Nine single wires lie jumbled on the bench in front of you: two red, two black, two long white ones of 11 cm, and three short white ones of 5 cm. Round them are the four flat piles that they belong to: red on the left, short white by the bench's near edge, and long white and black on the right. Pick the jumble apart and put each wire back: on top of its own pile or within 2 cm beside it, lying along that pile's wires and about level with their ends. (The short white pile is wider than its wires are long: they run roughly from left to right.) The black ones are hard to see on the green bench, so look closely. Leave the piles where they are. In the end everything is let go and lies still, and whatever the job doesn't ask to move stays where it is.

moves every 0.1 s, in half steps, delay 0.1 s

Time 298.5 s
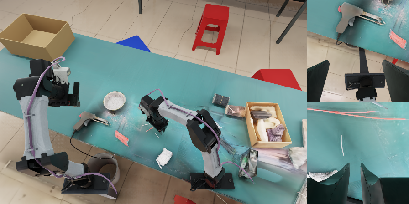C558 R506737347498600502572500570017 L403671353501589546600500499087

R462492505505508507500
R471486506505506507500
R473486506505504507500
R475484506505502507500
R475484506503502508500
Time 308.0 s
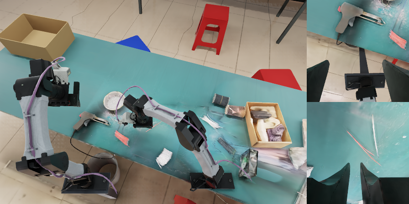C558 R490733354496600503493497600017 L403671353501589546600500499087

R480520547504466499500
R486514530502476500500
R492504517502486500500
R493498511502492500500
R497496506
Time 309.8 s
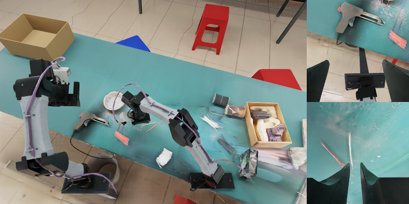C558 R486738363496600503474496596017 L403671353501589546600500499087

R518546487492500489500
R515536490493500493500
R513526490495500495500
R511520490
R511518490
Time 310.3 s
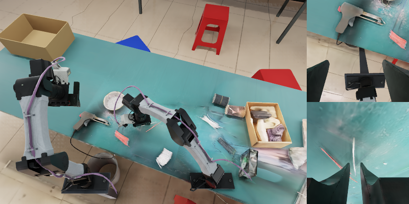C558 R488742362500600501473499596017 L403671353501589546600500499087

R509516491
R509516491
R509516491
R507512493
R503504495
hold
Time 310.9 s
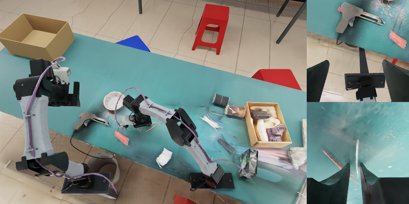C558 R489744361501600499473501596017 L403671353501589546600500499087

hold
R502502498500500500484
R502504498500500500484
R501504494498500498494
R503504492
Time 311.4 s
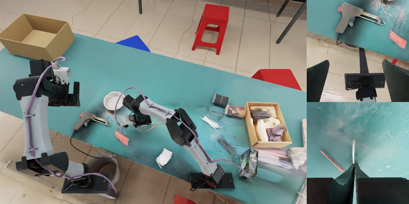C558 R489744362501600501473500596001 L403671353501589546600500499087

R501496496498500500500
R500488498500500502500
R496468501503500506500
R492450501505500509500
R499440506508500513500
R505430509510500515500
R503432510510500515500
R494442513510500515500
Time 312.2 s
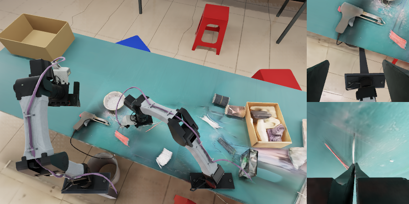C558 R491742361501600501473500596001 L403671353501589546600500499087

R489456510508498513500
R489464506505498509500
R489462508505498509500
R487460508505500509500
R489462508505500509500
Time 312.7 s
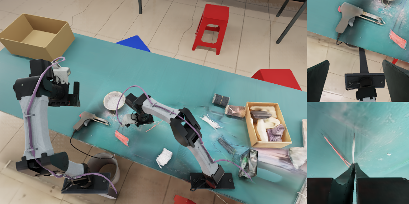C558 R491740361499600502473498596001 L403671353501589546600500499087

R489468510505500509500
R491478507505500505500
R495490505
R496498503
hold
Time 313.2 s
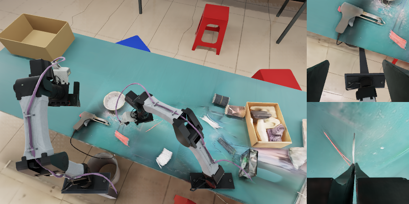C558 R490735362495600504473494596001 L403671353501589546600500499087

hold
hold
hold
hold
R516498502500506500500 L517504504498504500460
R533494502500512498500 L533510505498508500460
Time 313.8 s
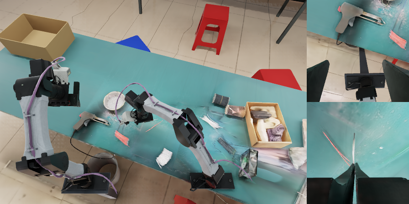C558 R490735363494600505473494596001 L404671353501589546600500499078

R571488502497522496500 L566528509494514501460
R601486502497532496500 L589546514492518501469
R634488503497544496500 L615566514488524502478
R652492501495552497500 L627576514488526504494
R662498500495554495500 L633586514487528506500
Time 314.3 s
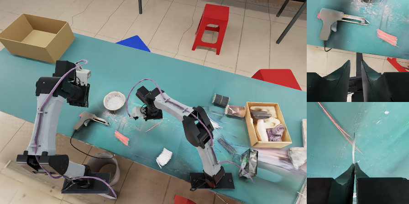C558 R503731364495600505486494599001 L419677356508590543599499484018

R661504498493556495500 L632594518485526508500
R661510496493554495500 L630604518483526508500
R661514494493554495500 L630606518483526510500
R659520494493554495500 L629606516485528510500
R657524494494554497500 L630606518488530512500
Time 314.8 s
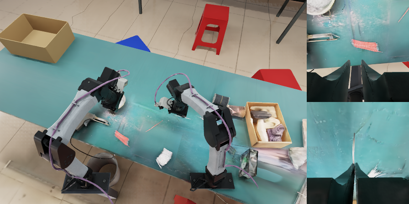C558 R541729367498600504528497596001 L453697360516593532590499457018

R646532492492550497500 L630606518488530512500
R638536489492546497500 L630600522490532512500
R611540486492538497500 L637590529493534509500
R591544485492530499500 L640586531497534506500
R566548483490522499500 L633582530497536506500
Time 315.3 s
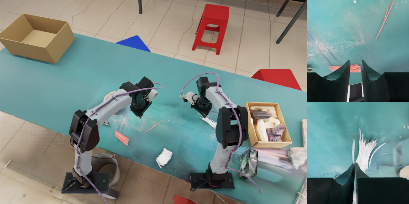C558 R570732369500600504559497581001 L481719363515597518578499438018

R550554479488518500500 L623582527497534506500
R531556477486512500500 L598568521497530506500
R519556475484508500500 L577556515499526506500
R511550474486506500500 L550536509499518504500
R507546475486506500500 L533522507500514502500
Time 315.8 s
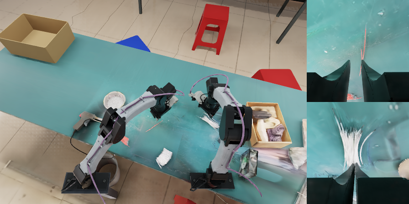C558 R579735370500600504567497574001 L503735368513598512565501424018

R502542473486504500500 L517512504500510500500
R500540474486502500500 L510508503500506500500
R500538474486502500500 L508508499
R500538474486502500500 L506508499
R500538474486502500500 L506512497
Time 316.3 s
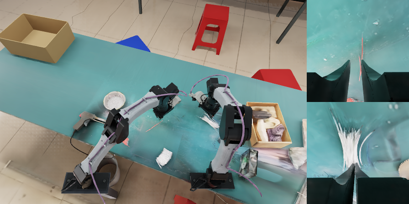C558 R579736370500600504567497574001 L505735369514598513563501422018

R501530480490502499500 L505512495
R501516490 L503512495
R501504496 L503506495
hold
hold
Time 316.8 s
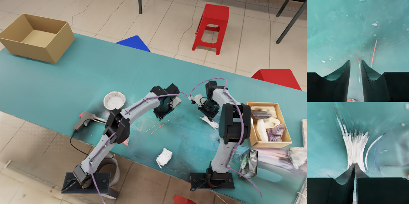C558 R579740367500600499568501574001 L506737369513598512562501421018

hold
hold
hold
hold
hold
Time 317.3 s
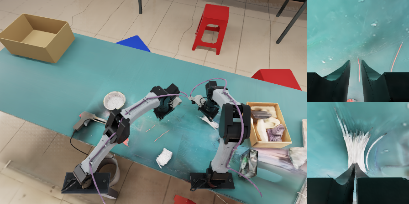C558 R579740367500600498568501573001 L506737369513598512562501421018

R500498502500500500517 L495502497
R500498502500500500517 L493504495500496500500
R501488506504500501513 L486510486498490502500
R501478508508500501500 L481508480498486502500
R499454508508500499500 L479502479500484500500
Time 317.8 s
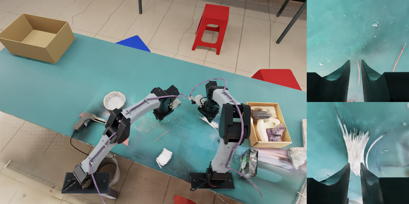C558 R579741367500600498568501573016 L505740368512599510562501421018

R499430508508500499500 L481488482502484498500
R500420514510500499500 L486482488504486497500
R500420528516500500500 L489492491502488500500
R498440527516500500500 L489496493502492502500
R499456518512500500500 L489502493501494504500
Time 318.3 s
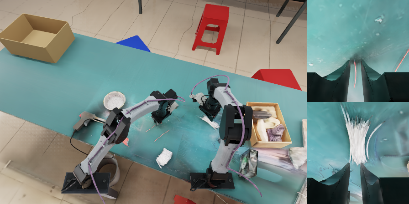C558 R579735366500600497568502573016 L503744365510599508566500425018

R498464514510500501500 L487504492501494504500
R498466516510498501500 L489504493501494504500
R499466518512498500500 L489504491501494504500
R500466516512498498500 L489504493501494504500
R500470514510498499500 L489504493501494504500
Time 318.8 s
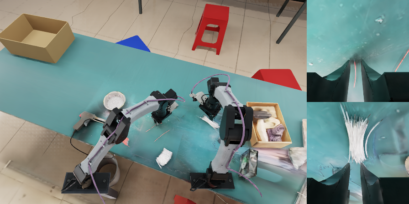C558 R579733367500600498568501573016 L503744365509599508567500426018

R499480510506500499500 L489504493
R499492504 L489504491
L489504491
L489504491
L489504491
L489506491499496504482
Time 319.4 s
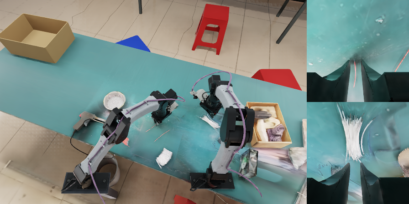C558 R580729369500600503568498573016 L503744365509599508567500426018

L489506491499496504482
L487504494501496504495
L485506496
L488496498500498502500
L492488501502498500500
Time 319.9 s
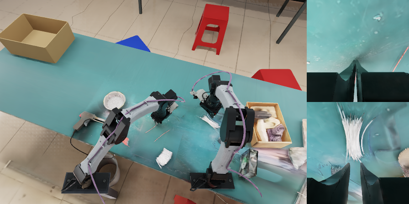C558 R580729369500600503568498573016 L503744363510599508568499427000

L497470506506498497500
L501450510509498493500
L491440511511498490500
L482430513512498488500
L488432518514500488500
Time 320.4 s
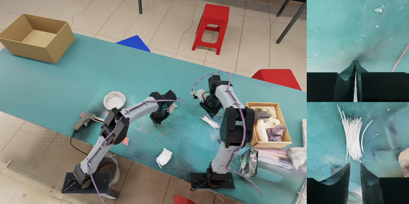C558 R580729369500600503569498573016 L501744362509599507568499427000

L499440520512500488500
L501454522511500490500
L499464520509500493500
L499464520509500493500
L501462520509500493500
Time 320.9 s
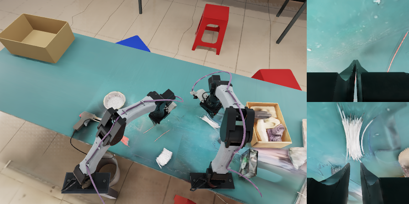C558 R580729369500600503569498573016 L500740361511599509568499427000

L500464516509500493500
L502472512507500495500
L501486506
hold
L500506500
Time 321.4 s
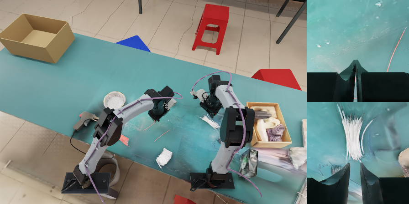C558 R580729369500600503569498573017 L500735364515598514568500427000

L500506500
L500506500
L500504500
L500504500
L500504500
L500504500
L500504500
L500504500
L500504500
L500504500
L500504500
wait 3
L491498493498510500500
L482492486498520502500
L457484468496542503500
L436476450496562503500
L418460437500584498500
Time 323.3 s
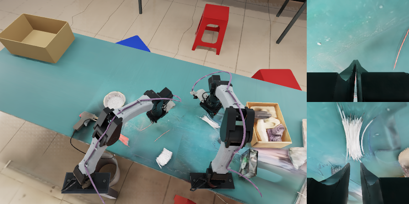C558 R580729369500600503569498573017 L495737361511599509560501420000

L414452431501600492500
L409462424501612494500
L409480424499616494500
L413500427499614496500
L420512432499610494500
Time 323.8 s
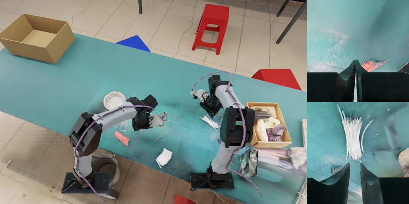C558 R580729369500600503569498573017 L474732347511599499505498400000

L436520444501596494500
L451524452501586494500
L469524464501568492500
L478524471499554492500
L489520479499540492500
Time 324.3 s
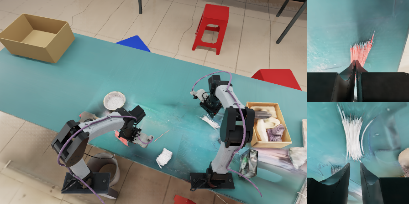C558 R580729369500600503569498573017 L460737337507599493453497412000

L496514482499530492500
L500508484499520492500
L500504484499512492500
L502500486499508492500
L502498486497504492500
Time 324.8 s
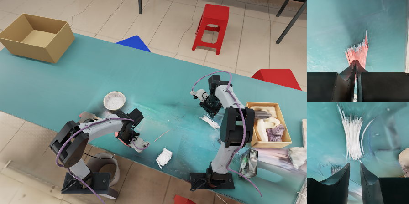C558 R580729369500600503569498573017 L459740337506599492441497419000

L502498488497504492500
L504498487497502492500
L504498485497502492500
L504498487497502494500
L503498492
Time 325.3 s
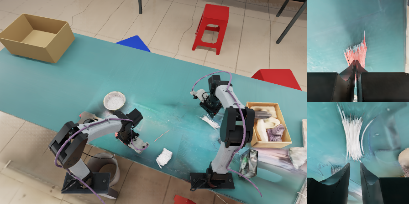C558 R580729369500600503569498573017 L459740336507599491439497421000

L501500496
hold
hold
hold
hold
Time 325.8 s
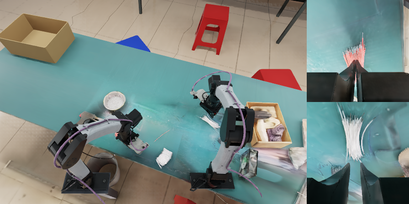C558 R580729369500600503569498573017 L459740335509599490439498421000

L505500495
L511500490
L511500490
L511500492
L507500495
L506500497
L504500497502496500517
L506500497502498500517
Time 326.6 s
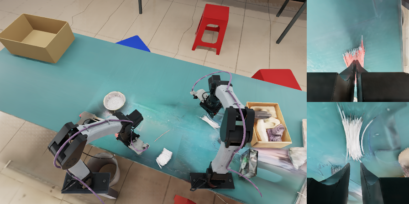C558 R580729369500600503569498573017 L460740334509599490438498421003

L506488499504498497513
L507478505507498495500
L513468508507488495500
L519462507504478499500
L547454516503456504500
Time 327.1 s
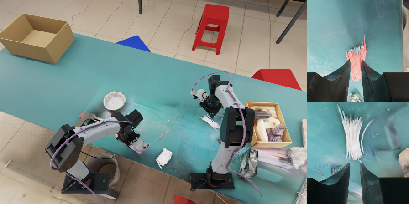C558 R580729369500600503569498573017 L461737334512599493441501420017

L577442528505436503500
L609456539501412508500
L621478540498394512500
L631502542496382513500
L633514542496376513500
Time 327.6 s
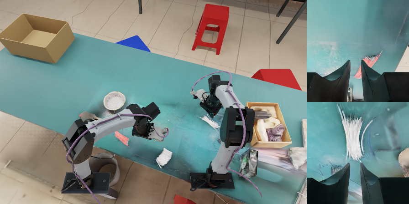C558 R580729369500600503569498573017 L482727339513599498478501402017

L625528539497378510500
L618538536497384510500
L591546528497402510500
L572550524499418508500
L543544516501442508500
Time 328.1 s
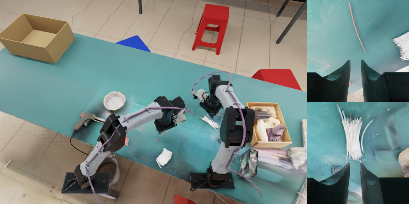C558 R580729369500600503569498573017 L507731346508600500543497410017

L526536514503460506500
L509526509503476508500
L503520508503486508500
L499520508503492508500
L499522508503496508500
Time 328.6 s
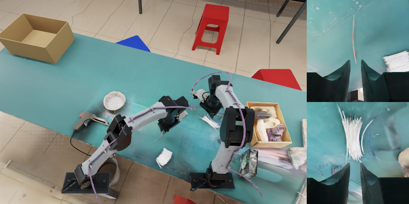C558 R580729369500600503569498573017 L511734347508600501561496421017

L497522508503498510500
L497522506503498510500
L497520506503498508500
L497512505
L499502504
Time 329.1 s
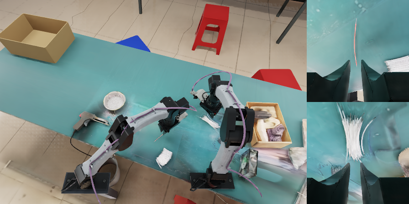C558 R580729369500600503569498573017 L511737347504600502562499422017

hold
hold
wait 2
L500510498498500500500
L500520498496502503500
L495534495495502507500
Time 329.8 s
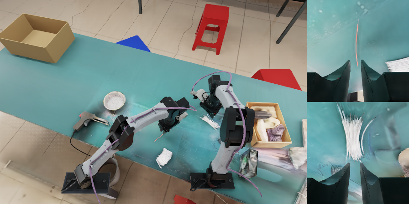C558 R580729369500600503569498573017 L511737348504600503563500422017

L493542493493502509500
L493538493493500507500
L495530495495500505500
L497518496
L497512496
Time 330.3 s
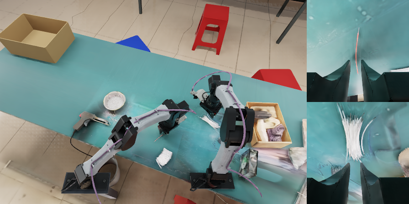C558 R580729369500600503569498573017 L510744347499600500563500422017

L497508496
L497508496
L497508496
L497508496
L497508496
L497506496
L497504496
hold
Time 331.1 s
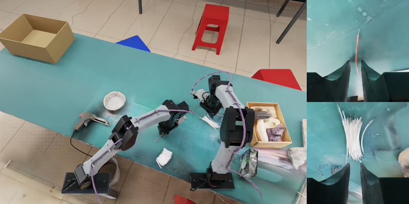C558 R580729369500600503569498573017 L509745347498600499563501422017

hold
hold
L498500500500500502483
L498502500500500502483
L500502500500500502494
